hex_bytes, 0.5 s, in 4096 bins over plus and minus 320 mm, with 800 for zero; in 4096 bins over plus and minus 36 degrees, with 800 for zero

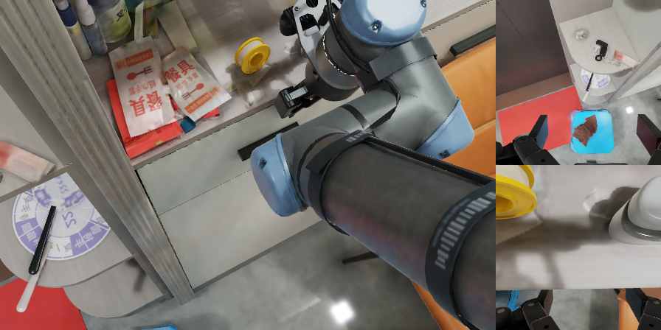R 100 710 419, -12 96 23, 88 -1 48, 74. L -409 247 10, -11 86 49, 98 2 17, 87. Camera 891, 0 92 40, 100 0 0

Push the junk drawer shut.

7A4804787800800800245800800800800800800000
